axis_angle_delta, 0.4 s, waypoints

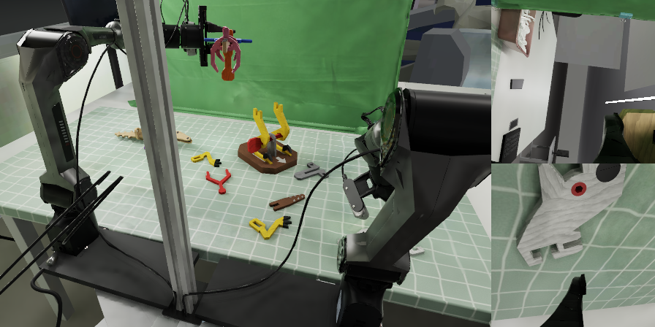R 222 -367 80, 39 -37 -84, 88 40 23, 76. L 434 89 369, 51 -86 -6, 11 0 99, 24. Camera -390 -207 531, 81 25 -54, 29 -96 0

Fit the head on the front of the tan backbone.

right position: -4.2 -2.4 -2.3; rotation: -0.39 0.76 0.52 15.4; gripper: 7.6
left position: 0.0 0.0 0.0; rotation: 0.85 -0.15 0.51 0.1; gripper: 0.0
